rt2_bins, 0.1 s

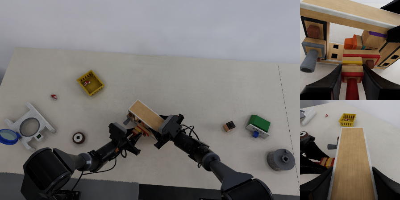R 321 -55 119, 51 70 -50, 80 -59 0, 63. L 292 34 62, 63 -60 -50, -59 -78 21, 31. Camera 71 -36 966, 39 2 -92, 6 -100 0

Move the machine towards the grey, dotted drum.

0 127 128 128 128 128 129 198 129 127 129 126 128 128 255
